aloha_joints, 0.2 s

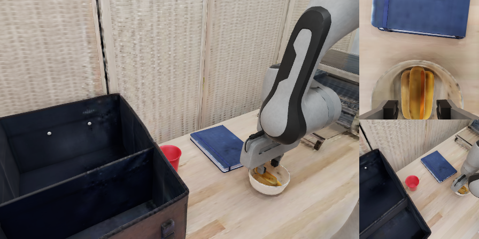R joints -2 6 -1 -172 -1 175 42, 283 -17 68, -6 0 -100, 1 -100 0, 40. Camera -78 520 556, 72 -48 -50, -55 -84 2
[-0.040, 0.102, -0.023, -3.011, -0.021, 3.053, 0.730, 0.52]

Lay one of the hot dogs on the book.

[-0.069, 0.161, 0.003, -3.011, -0.023, 3.134, 0.720, 0.53]
